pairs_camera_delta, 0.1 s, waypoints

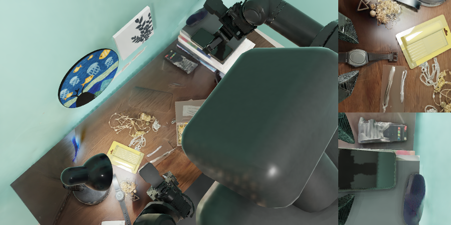R 170 -283 1045, -26 6 96, 65 -73 22, 88. L -39 263 961, -23 3 97, 74 -64 19, 51. Camera 1018, 0 -28 -96

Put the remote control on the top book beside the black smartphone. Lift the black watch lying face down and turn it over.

R: position x=-4 y=-1 z=-13 rotation rx=-0.1 ry=-0.3 rz=-0.7 grip=-1 | L: position x=-1 y=+0 z=+0 rotation rx=-0.1 ry=+0.1 rz=-0.8 grip=+1
